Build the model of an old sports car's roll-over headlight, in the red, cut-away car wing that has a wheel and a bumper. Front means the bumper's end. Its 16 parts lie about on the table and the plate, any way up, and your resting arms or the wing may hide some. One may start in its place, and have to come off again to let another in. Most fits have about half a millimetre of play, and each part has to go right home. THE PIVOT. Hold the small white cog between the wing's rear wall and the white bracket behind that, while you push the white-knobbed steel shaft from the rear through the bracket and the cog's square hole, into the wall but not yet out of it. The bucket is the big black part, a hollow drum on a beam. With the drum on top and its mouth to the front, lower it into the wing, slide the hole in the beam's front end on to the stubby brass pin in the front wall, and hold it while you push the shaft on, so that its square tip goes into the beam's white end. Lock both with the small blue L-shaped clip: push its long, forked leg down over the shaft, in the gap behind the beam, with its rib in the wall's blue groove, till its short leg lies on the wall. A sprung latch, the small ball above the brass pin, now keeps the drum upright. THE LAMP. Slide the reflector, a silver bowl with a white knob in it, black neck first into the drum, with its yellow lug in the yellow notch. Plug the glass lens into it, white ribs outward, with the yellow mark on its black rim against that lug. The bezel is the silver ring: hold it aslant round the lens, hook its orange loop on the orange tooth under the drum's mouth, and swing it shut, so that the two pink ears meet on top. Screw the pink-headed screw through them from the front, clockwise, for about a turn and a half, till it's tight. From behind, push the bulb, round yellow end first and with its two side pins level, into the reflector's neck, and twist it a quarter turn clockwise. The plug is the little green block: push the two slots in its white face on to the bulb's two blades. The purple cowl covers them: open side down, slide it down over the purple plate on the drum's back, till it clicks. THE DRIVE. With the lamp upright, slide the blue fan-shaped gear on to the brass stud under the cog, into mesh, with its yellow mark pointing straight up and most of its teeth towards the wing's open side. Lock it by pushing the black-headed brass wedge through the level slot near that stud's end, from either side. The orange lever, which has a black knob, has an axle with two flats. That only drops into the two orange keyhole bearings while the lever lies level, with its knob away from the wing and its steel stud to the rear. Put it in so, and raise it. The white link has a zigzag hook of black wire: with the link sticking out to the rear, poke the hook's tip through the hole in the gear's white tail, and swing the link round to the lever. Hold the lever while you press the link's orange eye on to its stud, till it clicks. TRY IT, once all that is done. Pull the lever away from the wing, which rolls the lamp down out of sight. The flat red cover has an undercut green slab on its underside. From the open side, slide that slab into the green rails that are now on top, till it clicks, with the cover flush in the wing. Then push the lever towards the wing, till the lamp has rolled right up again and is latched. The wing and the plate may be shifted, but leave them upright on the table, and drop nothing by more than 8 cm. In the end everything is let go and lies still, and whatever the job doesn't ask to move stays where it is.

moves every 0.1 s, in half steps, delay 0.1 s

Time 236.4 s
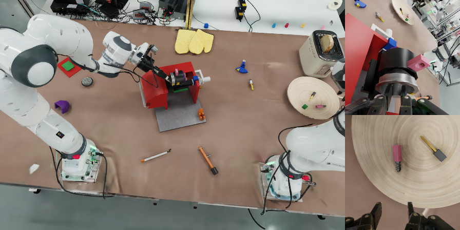C564 R748748402523597488490514598036e670614337 L509718409581550469518429431016e403610353

R438566486506502503500 L513500505
R444558485506502503500 L510500503
R444556485504504504500 L510502503
R449550489506506501500 L510502503
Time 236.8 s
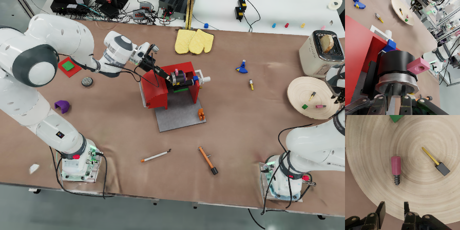C564 R743756401522597491488512599030e670615339 L510718409581550469517430431016e404610353

R455540490506506501500 L508502503
R465526493504506502500 L508502503
R475514494 L508500501
R482504496 L508500497502500502490
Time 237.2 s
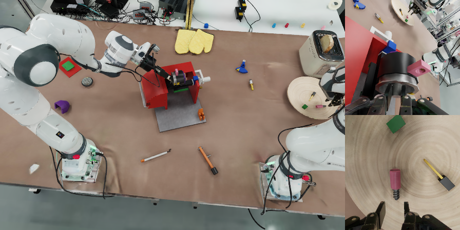C564 R739761400521597492488510599030e671616340 L511718410581550469517430431016e404611354

R484502497 L507498491504502502490
R484502497 L504502496504500502490
R484502497 L498506500504500504490
R484502497 L496502504496498500490
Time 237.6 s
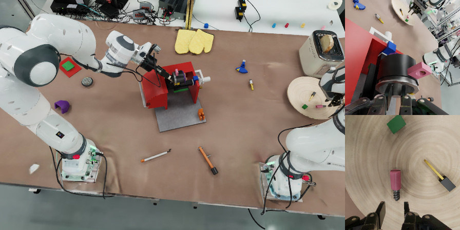C564 R739761400521597492488510599030e671616341 L512718410581551470518431430016e404611354

R484502497 L497496508490498497490
R484500497 L497496508488498497490
R486500497 L500492504490500497490
R492496497 L502488500490500497490
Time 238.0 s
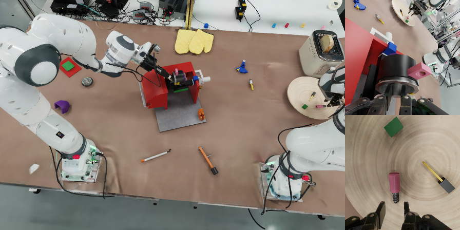C564 R737762400521598493490510599030e671616341 L513718410581550469518429431016e405611354

R496494496 L502488498492500497490
R498494496 L504492498496500498490
R498494496 L508498499500502500490
R498494496 L508498499
R498494496 L506498499
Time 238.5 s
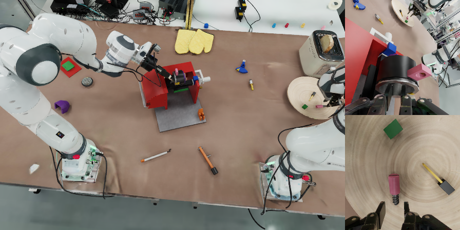C564 R737762400521598493490510599030e671616341 L513718410581549469517429432016e405611355

R498494496 L504498500
R498494496 L504498500
R498494496
R498494498
R498492498
R498492498
R498492498
R498494498
R498494498
R500494498
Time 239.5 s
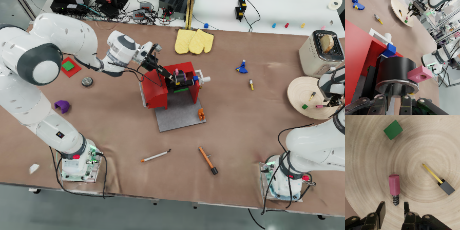C564 R737762400521598493491509599030e671615340 L514718410581549469517429432016e405611355

R500494498
R500496498
R500496498
R500496498
R500496498
R500496498
R500496498
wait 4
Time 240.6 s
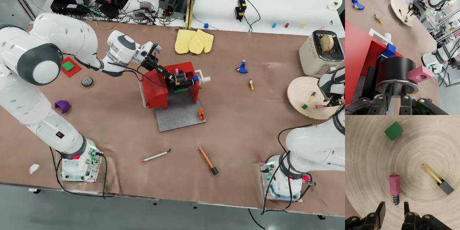C564 R736761400521598493490509599030e670615340 L514718410581550469517429432016e406611355

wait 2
R502504498 L508496499502500500490
R504510498 L520494498504500498490
R506516497 L520490504500498496490
R508524497 L523486510495498494490
R510532499 L523488508498498496490
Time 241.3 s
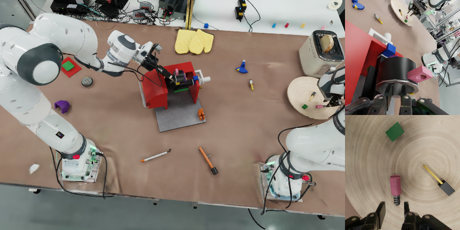C564 R736762399521598493490509599030e670615340 L514718410581550468517429432016e406611355

R514540501 L522488504500498496490
R516544503 L512494501502500498490
R516548504500498500500 L502500500
R517542506 L502500500502500498514
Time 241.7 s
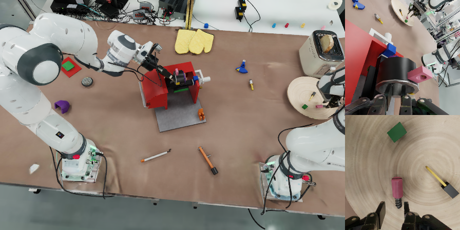C564 R736764398520598493491509599030e671616340 L514718410581550468517429432016e406611355

R515534507 L502500498502500498512
R515526509 L502500498502500498512
R515522511
R515520511
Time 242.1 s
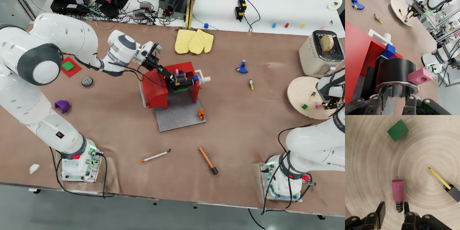C564 R736766398520598493491509599030e672617342 L515717410581550468517429432028e406611355

R515520511
R515520511
R515520511
R515520511
R515520511
R513516509
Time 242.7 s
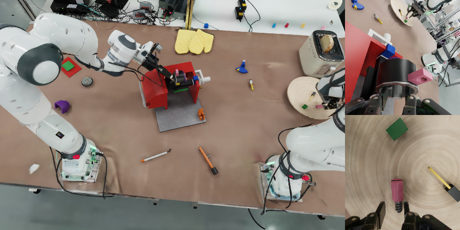C564 R737767398520598493491509599030e672617343 L515717410581550468517429432028e406611355

R509510507
R507504505
R505500506 L492500499
R502498504 L488500499
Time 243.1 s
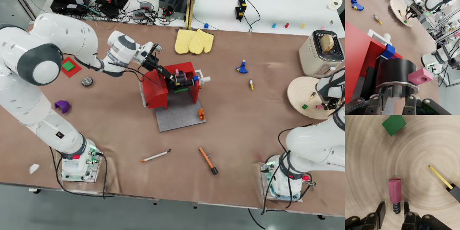C564 R738769399521598493490509599030e673618345 L515717410581549469517429431028e406611355

R502498504 L475500494
R502498504 L463500491
R502498504 L444496485
R502498504 L430490480
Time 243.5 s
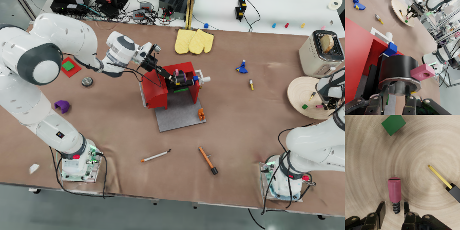C564 R738768399521598493490509599030e673618345 L513719410581549469517429432028e405611355

R502498504 L428480479491492507540
L432476480483484516540
L440474483474476524540
L449472489471470529540
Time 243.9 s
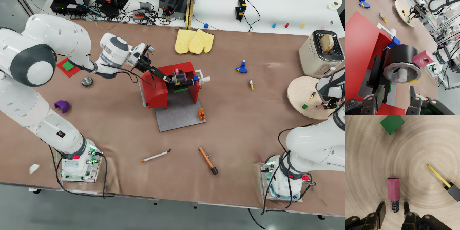C564 R738768399521598493490509599030e673618345 L505718409582549471523425438054e401610351

L449478497469466533531
L448482501469466533519
L442488503469464533507
L438492506469464531500
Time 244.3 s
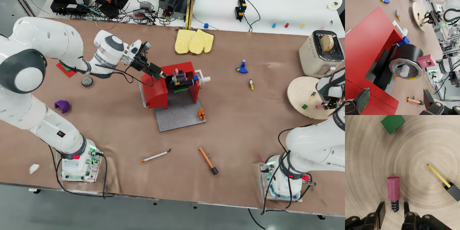C564 R738768399521598493489509599030e673618345 L500715410580555476540421454085e397608346

L431496510471462531500
L425496513471460531500
L417498516471460531500
L415498516471460529500
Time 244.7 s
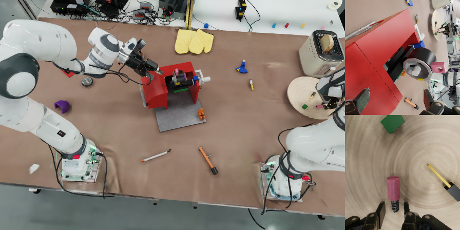C564 R738768399521598493490509599030e673618345 L492716413576562482559422479085e393607340

L409500516472458527500
L407502519472456527500
L404504521472456527500
L400504521472456527500
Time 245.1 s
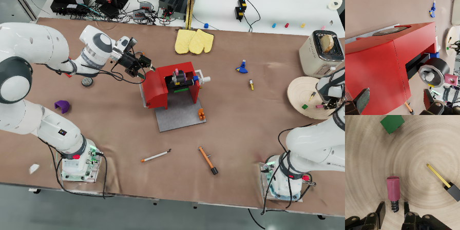C564 R738768399521598493490509599030e673618345 L482717417573567486568426501085e391607336

L398506526474456524500
L394508526474454524500
L394510528474454523500
L392510526476454522500
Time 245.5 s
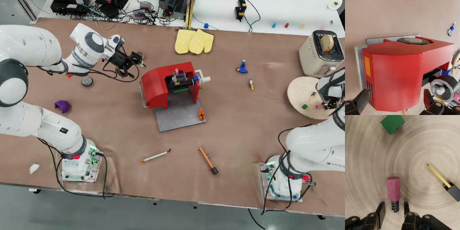C564 R738768399520598493490509599030e673618345 L469719421568573492572436526085e389607333

L419504518484466518500
L419506518484466518500
L415506520482464518500
L427504517485470515500
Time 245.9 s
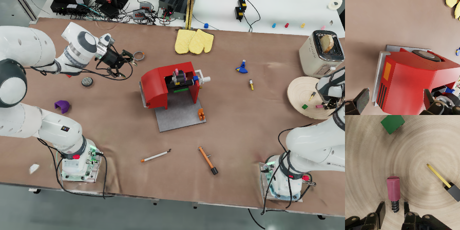C564 R738768399520598493490509599030e673618345 L457722426564577496569446548085e388607331

L419506520485466515500
L414510522483462516500
L425506515487468515500
L419508518485466515500
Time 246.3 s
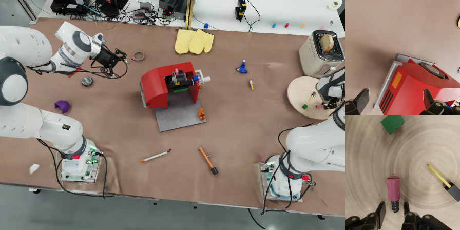C564 R738768399520598493490509599030e673618345 L446724429560580499562453563085e388607331

L413510520483464516500
L425508517487468515500
L420510522485466515500
L414516524483462516500
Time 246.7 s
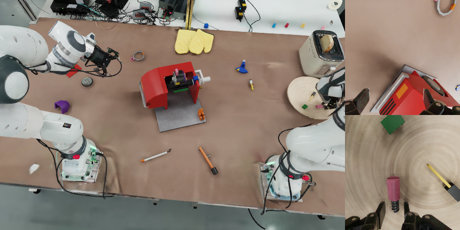C564 R738768399520598493490509599030e673618345 L437726432557582503553461575085e388607331

L427512519487468513500
L420518524485464515500
L414524526483460516500
L430522523485468515500
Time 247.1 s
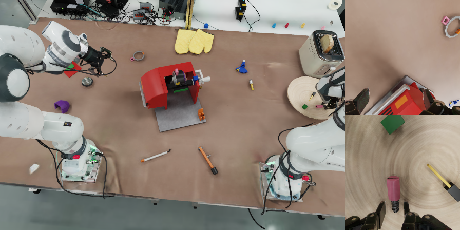C564 R738768399520598493490509599030e673618345 L428728435554584506542467585085e388607331

L424526525485464513500
L416530530483460516500
L407536535479454516500
L401538537479450516500
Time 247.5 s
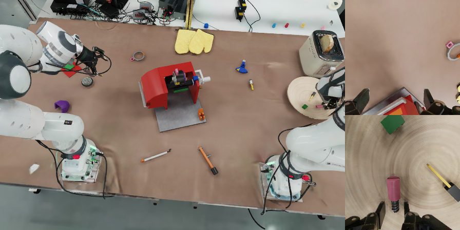C564 R738768399520598493490509599030e673618345 L417731438548587510524476594085e388607333

L403538539479448514500
L405536541479448514500
L412536542481448514500
L416536542481448514500
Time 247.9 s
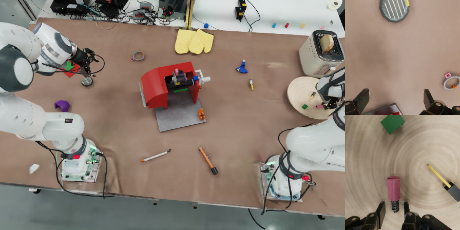C564 R738768399520598493490509599030e673618345 L404736442541590513500486599085e388607338

L421534541483446514500
L425534539483446512500
L431534537483446512500
L437532534485448511500
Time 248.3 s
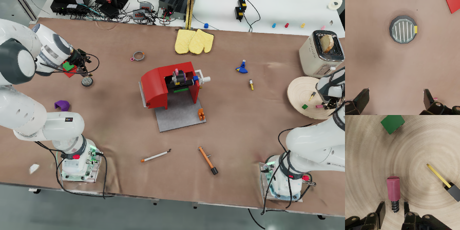C564 R738768399520598493490509599030e673618345 L394741445534593516473494596085e388607343

L452524529489462509500
L462522528491464509500
L466520525491466509500
L468518523491466509500
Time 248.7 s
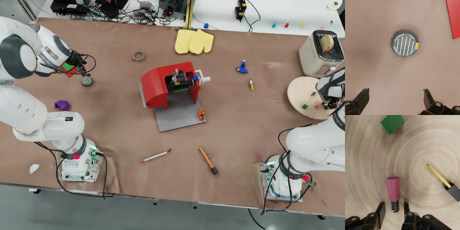C564 R738768399520598493490509599030e673618345 L389745447529594517455498589085e388608347

L472516523491468509500
L474516523493468509500
L476516522493468509500
L478514520495472509500
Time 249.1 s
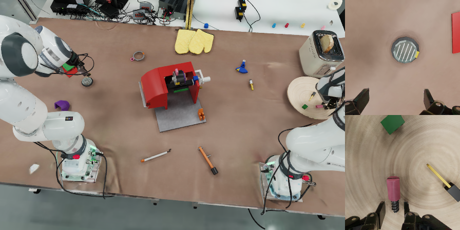C564 R738768399520598493490509599030e673618345 L386747448525595518441500581085e387608349

L480516518495472509500
L481516516495470509500
L485512513497478506500
L489508511497486506500
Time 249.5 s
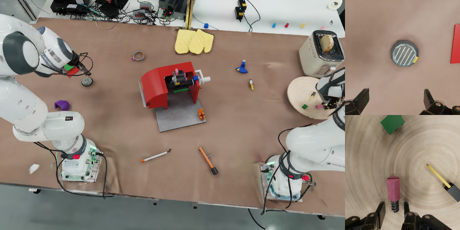C564 R738768399520598493490509599030e673618345 L385748449521596518431502572085e387609351

L489506511499494506500
L489502511499496506500
L489502511501496506500
L489502511501496506500
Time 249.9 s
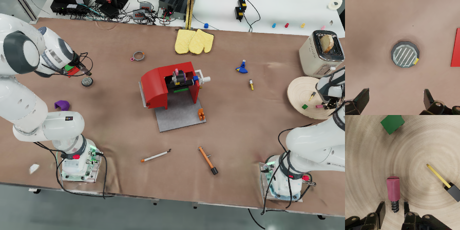C564 R738768399520598493490509599030e673618345 L385749449521596518430502571085e387609351

L489502511501498506500
L491502509499498506500
L491502509499498506500
L491502509499498506500
L491502509
L491502509
L493502511
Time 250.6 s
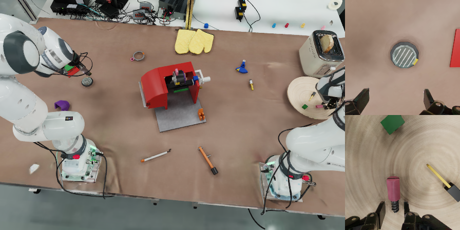C564 R738768399520598493490509599030e673618345 L385749449520596518429501571085e387609351

L495502511
L497502508
L497500506
L497500506
